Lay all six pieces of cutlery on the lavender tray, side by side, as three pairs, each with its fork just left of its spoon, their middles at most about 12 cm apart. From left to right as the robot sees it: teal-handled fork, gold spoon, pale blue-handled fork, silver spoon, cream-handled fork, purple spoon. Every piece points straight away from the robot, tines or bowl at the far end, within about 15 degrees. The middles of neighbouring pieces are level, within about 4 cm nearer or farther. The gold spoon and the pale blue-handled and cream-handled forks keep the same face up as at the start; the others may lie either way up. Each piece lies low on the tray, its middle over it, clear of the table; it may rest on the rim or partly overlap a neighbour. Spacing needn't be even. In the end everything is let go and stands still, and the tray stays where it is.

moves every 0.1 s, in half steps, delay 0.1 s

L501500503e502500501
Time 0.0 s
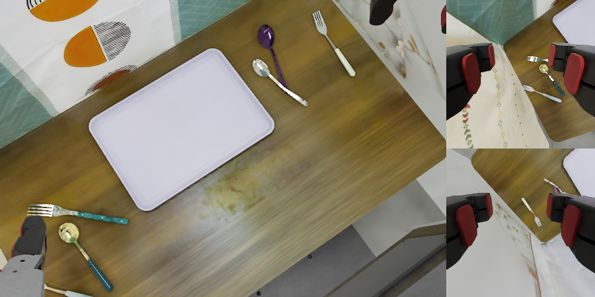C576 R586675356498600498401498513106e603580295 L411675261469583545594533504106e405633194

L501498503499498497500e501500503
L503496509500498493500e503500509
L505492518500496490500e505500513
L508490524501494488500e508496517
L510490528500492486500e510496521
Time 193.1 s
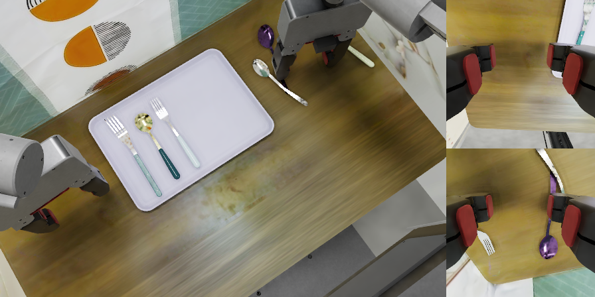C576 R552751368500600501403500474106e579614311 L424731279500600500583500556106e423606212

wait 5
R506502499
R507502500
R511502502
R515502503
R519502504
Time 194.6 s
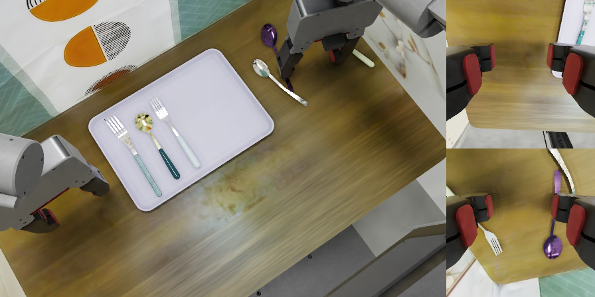C576 R557752370499600501404499473106e580612312 L424731279500600500583500556106e423606212

R511488502
R504472501
R503460499
R500454500
R500472500
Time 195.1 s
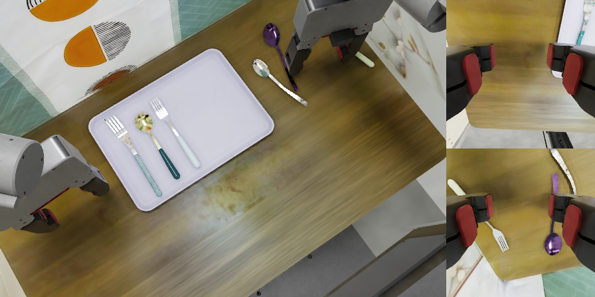C576 R560746369500600500403500474106e581609311 L424731279500600500583500556106e423606212

R500494500
hold
R500504500
R500500500
R500500500
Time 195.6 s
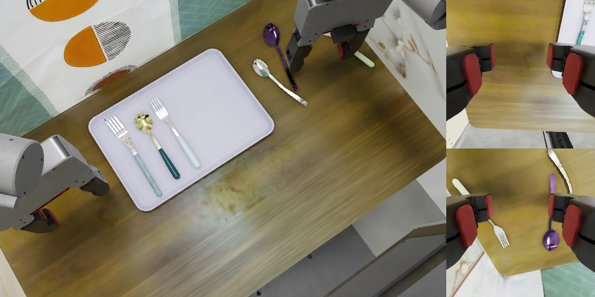C576 R560744370500600500404500474106e582608311 L424731279500600500583500556106e423606212

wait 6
R487496501
R474490502
R453492502500496500500
R438498502500494500500
R441510501
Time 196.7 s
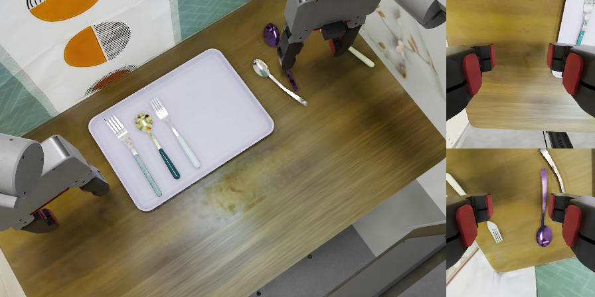C576 R553742371499600501404500473106e581611312 L424731279500600500583500556106e423606212

R447518500500496500500
R462520498
R476518500
R490510500
hold
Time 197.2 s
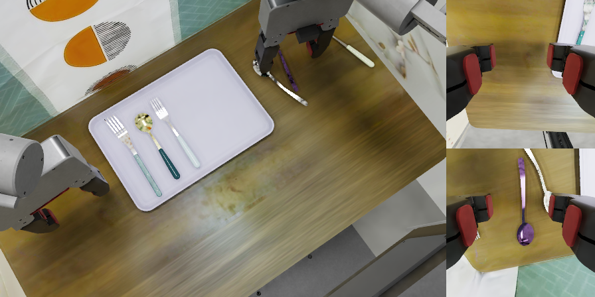C576 R542746371499600501405499470106e578619315 L424731279500600500583500556106e423606212

hold
hold
R498506499503498499460
R499514497506498502460
R498514496505500503496
R494510498505502503481
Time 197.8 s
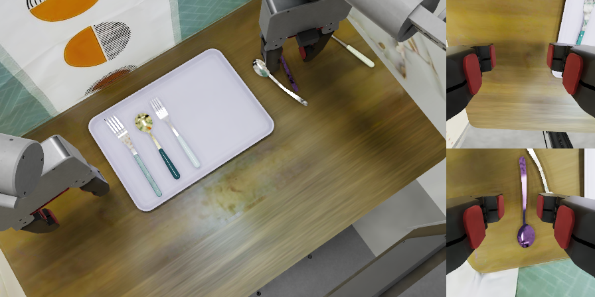C576 R542748370499600503405500470059e578619313 L424731279500600500583500556106e423606212

R497510498505500503506
R498510496503500502511
R498508499503500502500
R500504500502500501507
R500504500500500500508
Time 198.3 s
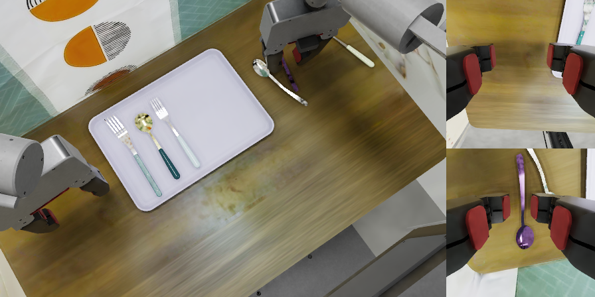C576 R542751370497600507404499471052e577616308 L424731279500600500583500556106e423606212

R500506500
R500508500500500500512
R498506499
R498506499
R500506500500500500512
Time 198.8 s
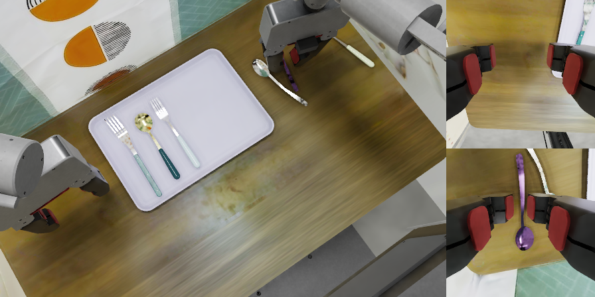C576 R542752370496600507405499470045e576617308 L424731279500600500583500556106e423606212

hold
R500504500
R500504500500500500515
R500506500
R498506499500500500506
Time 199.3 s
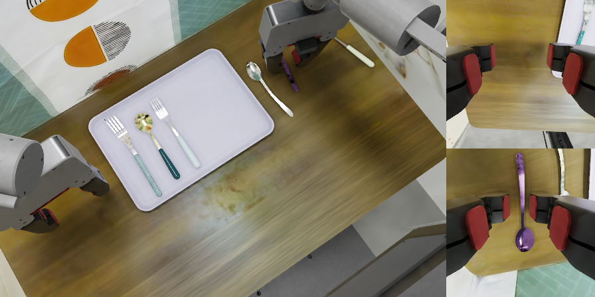C576 R542753370496600507405499470045e576617309 L424731279500600500583500556106e423606212

R498504499500500500512
R500504500
R500504500500500500509
hold
hold
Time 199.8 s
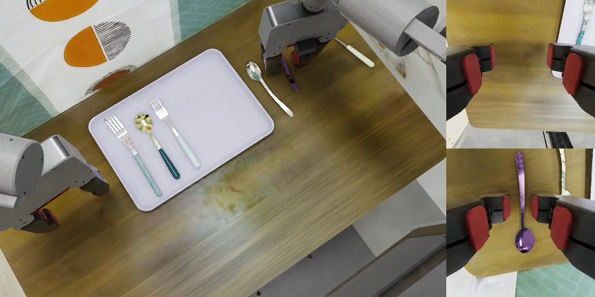C576 R541754370496600507404499471050e576618309 L424731279500600500583500556106e423606212

R500502500
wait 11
R500500500
hold
hold
R498500499
hold
R498502499502500501492
R499502497502500501492
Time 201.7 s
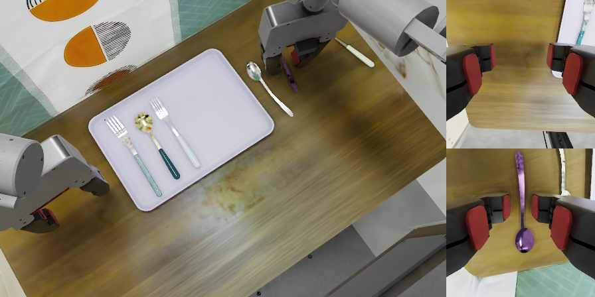C576 R541754370496600507404499471042e576618309 L424731279500600500583500556106e423606212

R498502499
R500502500500500500495
hold
R500502500500500500495
R500504500
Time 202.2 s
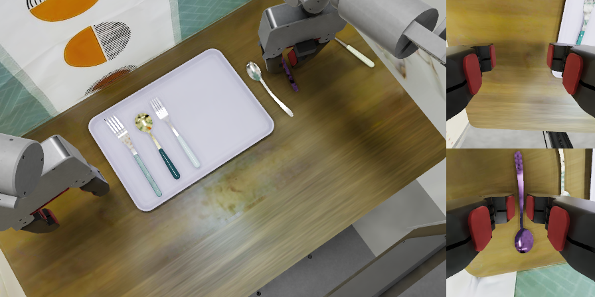C576 R541754370496600507405499470034e576618308 L424731279500600500583500556106e423606212

R500504500500500500495
R500502500500500500495
R502504497
R499502497500500500514
R500502500
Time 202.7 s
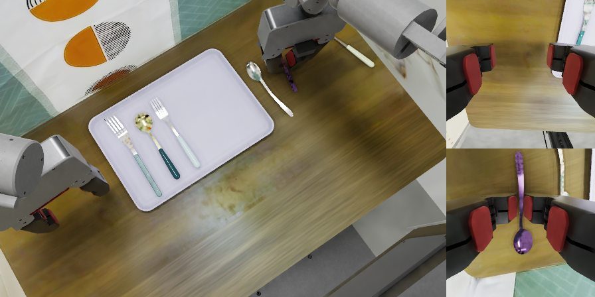C576 R541755370496600507405498470024e576618308 L424731279500600500583500556106e423606212

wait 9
R500500500
hold
hold
hold
R503500499
R502500501500500500495
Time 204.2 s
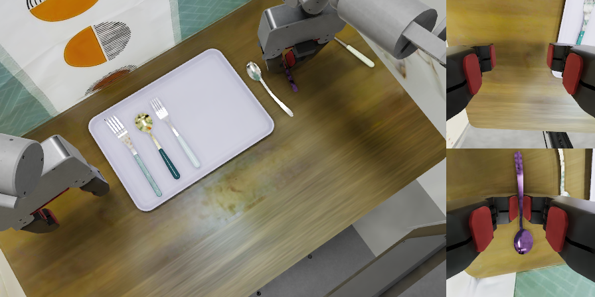C576 R541755370496600507405498470021e576618308 L424731279500600500583500556106e423606212

R500502500500500500494
R501502498500500500511
R500502500
hold
hold
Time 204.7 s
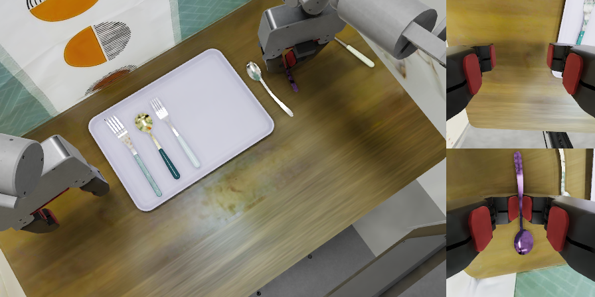C576 R541755370496600507405498470014e576618308 L424731279500600500583500556106e423606212

hold
hold
hold
hold
R502500501501502498505
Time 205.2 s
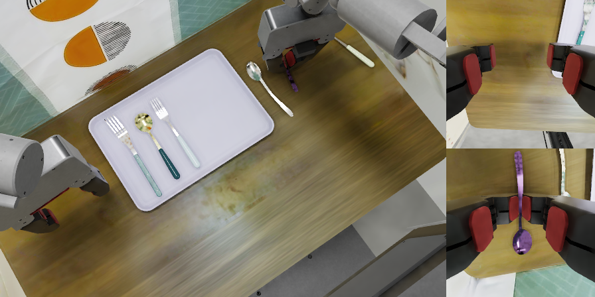C576 R541755370496600507405498470014e576618308 L424731279500600500583500556106e423606212

hold
hold
R500500500500500500511
hold
R500500500500500500511
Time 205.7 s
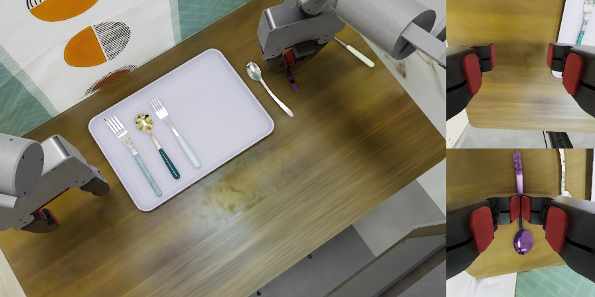C576 R541755370497600507404499471013e575619308 L424731279500600500583500556106e423606212

hold
R503500499
hold
R500500500
hold
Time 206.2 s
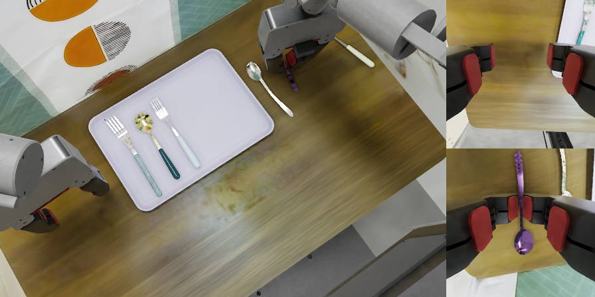C576 R541755370497600507404499471015e575619308 L424731279500600500583500556106e423606212

hold
R500502500500500500506
hold
hold
hold
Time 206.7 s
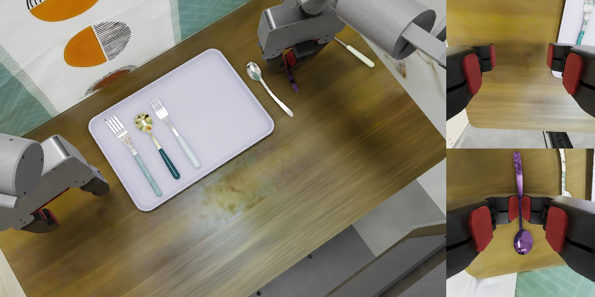C576 R541755370497600507404499471014e575619308 L424731279500600500583500556106e423606212

hold
R502500501499498502500
hold
R500502500
R500502500500500500496
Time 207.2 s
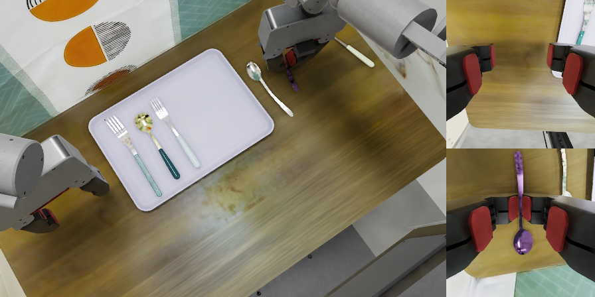C576 R541755370496600507405499470014e576618308 L424731279500600500583500556106e423606212

R500502500500500500495
hold
hold
hold
hold
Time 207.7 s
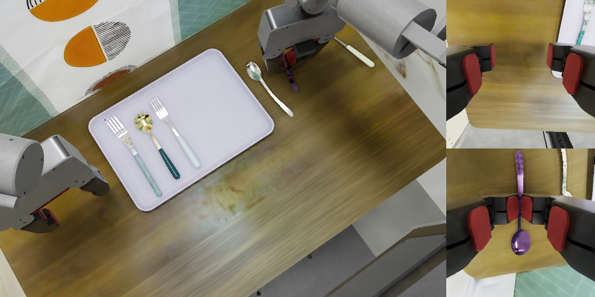C576 R541755370496600507405499469006e576619309 L424731279500600500583500556106e423606212

R501500498500500500506
hold
hold
hold
R500500500500500500506
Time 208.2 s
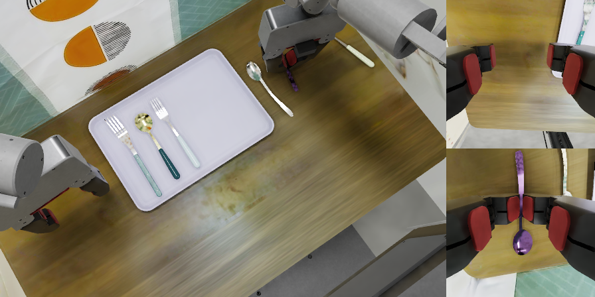C576 R541755370496600507405499470004e576618309 L424731279500600500583500556106e423606212

R500500500500500500507
R500500500500500500506
hold
hold
R500502500500500500506
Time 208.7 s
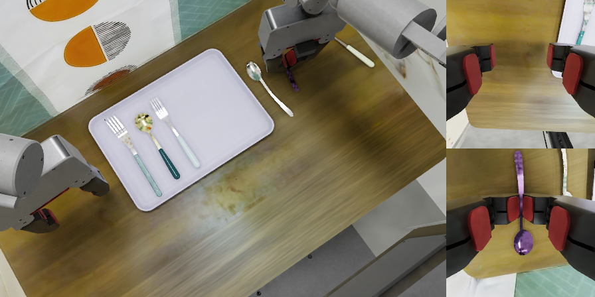C576 R541755370496600507405499470004e576619309 L424731279500600500583500556106e423606212

R500500500500500500507
R500500500500500500506
hold
R502500501500500500506
hold
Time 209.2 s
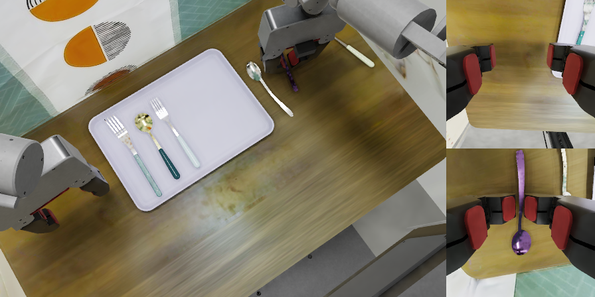C576 R541755370496600507405499470007e576619309 L424731279500600500583500556106e423606212

hold
R500500500500500500506
hold
hold
hold
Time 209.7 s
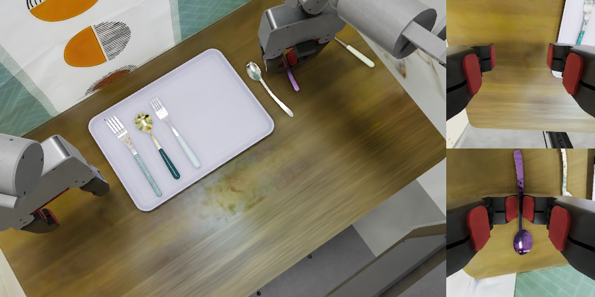C576 R541755370496600507405499469008e576619309 L424731279500600500583500556106e423606212

R500502500500500500506
R500502500500500500506
R500500500500500500505
R500500500500500500506
hold
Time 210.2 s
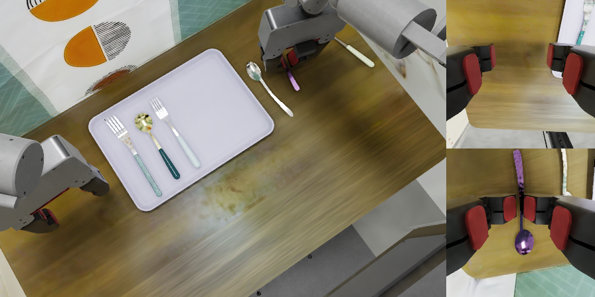C576 R541755370496600507405499469008e576619309 L424731279500600500583500556106e423606212

hold
R500500500500500500506
hold
hold
hold
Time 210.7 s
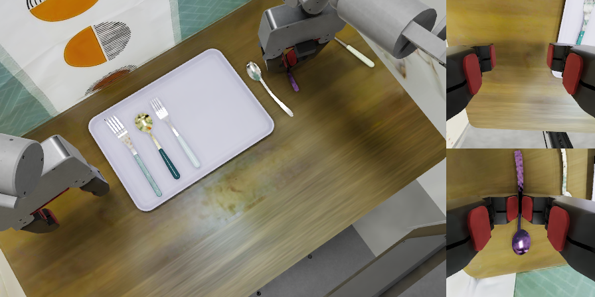C576 R541755370496600507405499469009e576619309 L424731279500600500583500556106e423606212

hold
hold
hold
hold
R500500500500500500506
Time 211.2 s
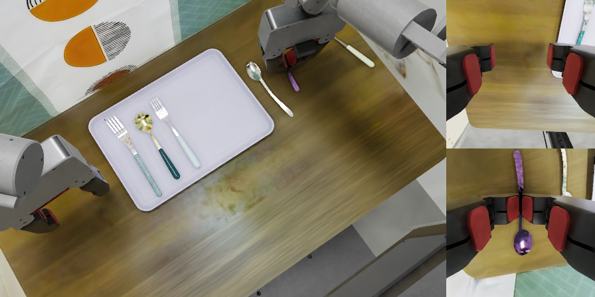C576 R541755370496600507405499469004e576619309 L424731279500600500583500556106e423606212

R500500500500500500506
R500500500500502500506
R502500501500502500505
R500500500500500500506
R500502500500500500506
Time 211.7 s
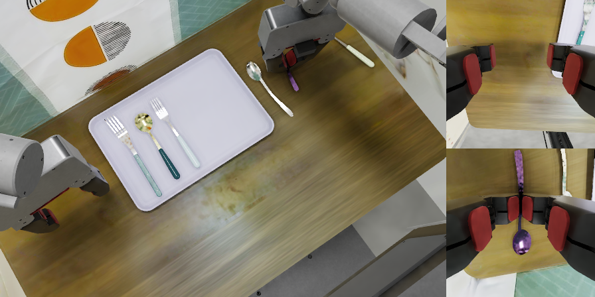C576 R541755370496600507405499470009e576619309 L424731279500600500583500556106e423606212

hold
hold
hold
R500500500500500500505
hold
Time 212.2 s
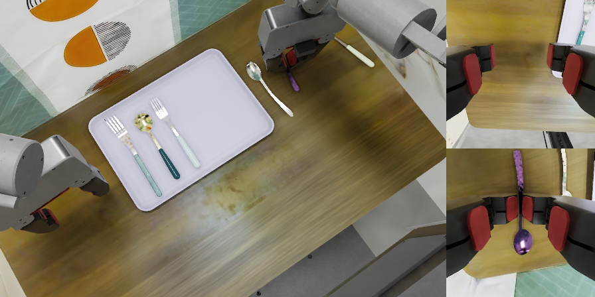C576 R541755370496600507405499470009e576619309 L424731279500600500583500556106e423606212

hold
R500500500500500500505
R500500500500500500506
hold
hold
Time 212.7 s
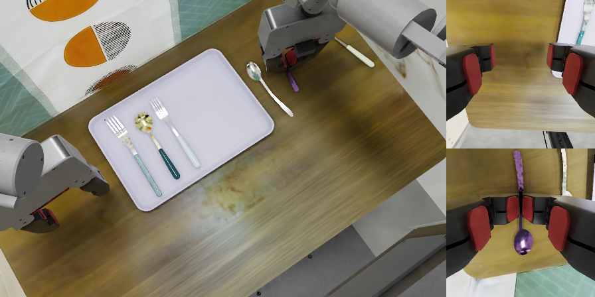C576 R541755370496600507405499470006e576619309 L424731279500600500583500556106e423606212

hold
R500500500500500500505
R500502500500500500495
R500502500500500500493
hold
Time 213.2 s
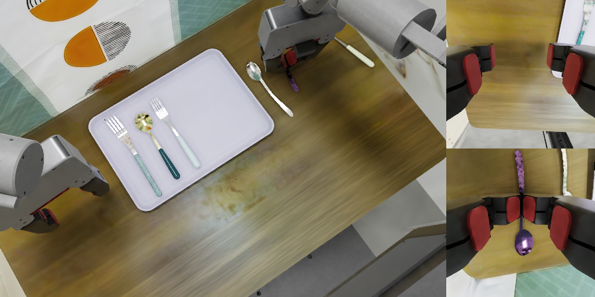C576 R541756370496600507405499470003e576619309 L424731279500600500583500556106e423606212

R500502500
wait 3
R500502500
R500504500
hold
hold
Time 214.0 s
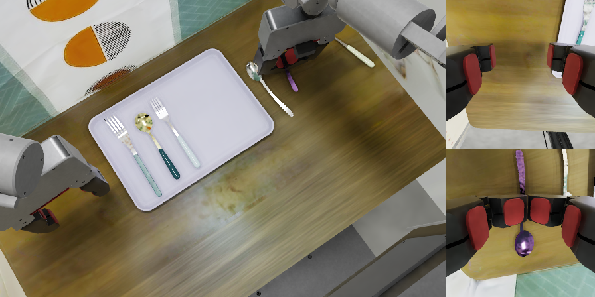C576 R541756370496600507405499470002e576619309 L424731279500600500583500556106e423606212

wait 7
R500486500
R500472500
R500468500
R500472500
R500486500500500500540
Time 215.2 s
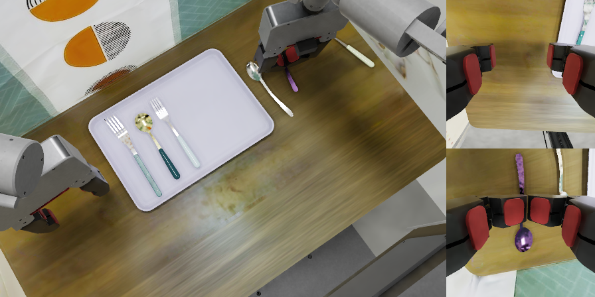C576 R541752370496600507405499470002e576617308 L424731279500600500583500556106e423606212

R502496501500500500540
R502500501500500500540
R500500500500500500506
R500500500500500500517
hold
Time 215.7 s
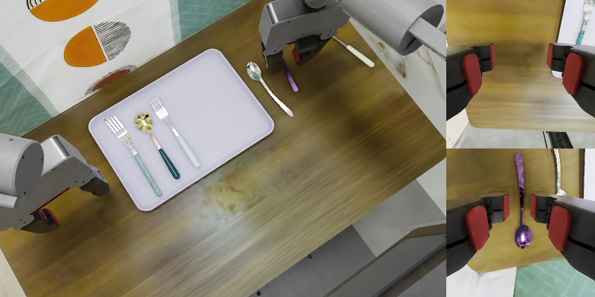C576 R541750370496600507405498470049e576616308 L424731279500600500583500556106e423606212

hold
R500500500500500500514
hold
R500500500500500500506
R500500500500500500509
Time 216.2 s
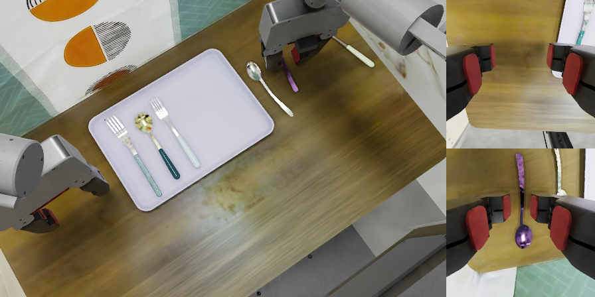C576 R541750370496600507405499470051e576616308 L424731279500600500583500556106e423606212

hold
R500500500500500500509
R500500500500500500505
hold
R500500500500500500511
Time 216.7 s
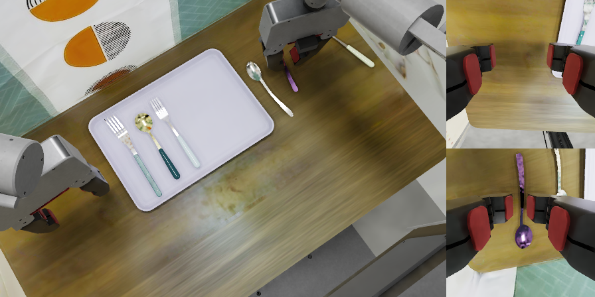C576 R541750370496600507405498470045e576616308 L424731279500600500583500556106e423606212

R500500500500500500505
hold
R500500500500500500513
hold
hold
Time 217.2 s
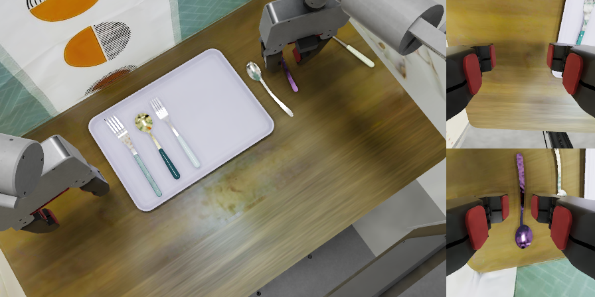C576 R541750370496600507405499470043e576616308 L424731279500600500583500556106e423606212

R500500500500500500516
hold
hold
R500500500500500500513
hold
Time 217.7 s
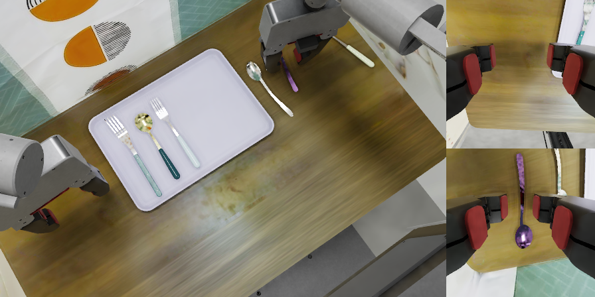C576 R541750370496600507405499470050e576616308 L424731279500600500583500556106e423606212

R500500500500500500507
R500500500500500500507
hold
R500500500500500500513
hold
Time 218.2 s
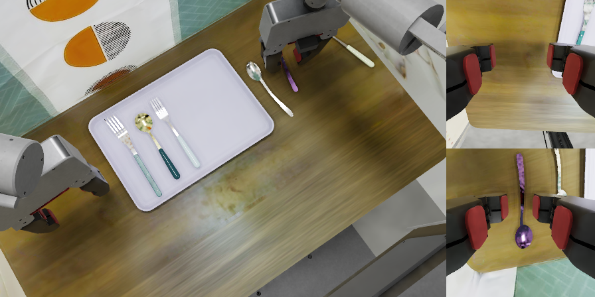C576 R541750370496600507405499470055e576616308 L424731279500600500583500556106e423606212

hold
R500500500500500500510
hold
hold
R500500500500500500516
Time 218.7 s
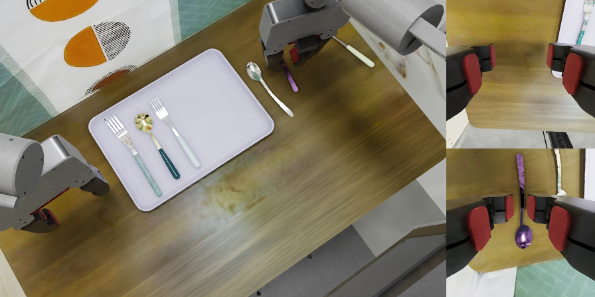C576 R541750370496600507405499470046e576616308 L424731279500600500583500556106e423606212

hold
R500500500500500500506
R500500500500500500511
hold
R500500500500500500507
